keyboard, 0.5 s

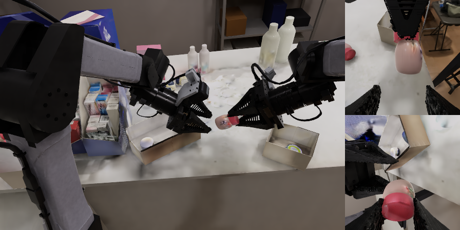R 114 410 403, -83 54 13, 53 84 -11, 34. L 46 433 417, 83 53 -15, -17 -1 -98, 51. Camera 549, -6 69 72, 100 9 0

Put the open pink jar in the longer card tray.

R> x12 L> d20 r1 s9
